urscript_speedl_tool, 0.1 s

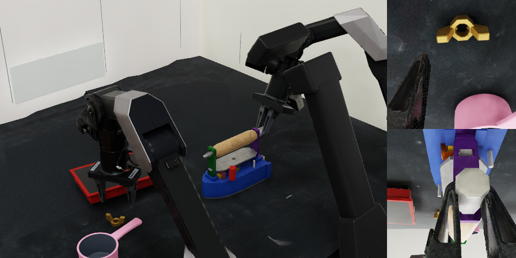R 174 715 1280, -35 90 -28, 63 1 -78, 20. L -172 772 1058, 0 100 1, 95 1 -31, 67. Camera 843, 0 49 87, 100 0 0

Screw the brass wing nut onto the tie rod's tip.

speedl(in_tool([0.000, 0.000, 0.000, 0.00, 0.00, 0.00]), a=5) # right
rq_move(229) # right
speedl(in_tool([-0.007, -0.008, 0.022, -0.04, -0.02, -0.04]), a=5) # left
rq_move(72) # left
